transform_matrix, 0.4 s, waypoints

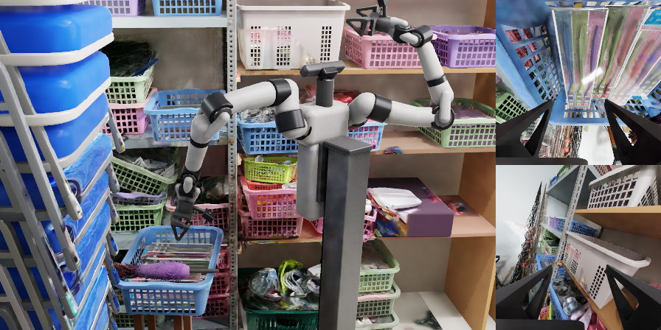R 103 -193 915, 88 43 20, 36 -88 31, 89. L 268 453 173, 13 16 -98, -79 62 -1, 86. Base. Camera -1288 1223 1061, 77 -53 -34, -57 -82 0
right matrix: -0.308 0.358 0.882 0.103 0.205 -0.880 0.429 -0.193 0.929 0.313 0.198 0.915; gripper: 0.089
left matrix: -0.601 -0.788 0.135 0.268 -0.771 0.616 0.160 0.453 -0.209 -0.008 -0.978 0.173; gripper: 0.086
base: 0.000 0.000 0.000

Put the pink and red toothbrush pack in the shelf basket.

right matrix: -0.307 0.356 0.883 0.103 0.206 -0.881 0.427 -0.193 0.929 0.313 0.197 0.915
left matrix: -0.605 -0.786 0.129 0.274 -0.770 0.619 0.157 0.465 -0.203 -0.004 -0.979 0.112; gripper: 0.087
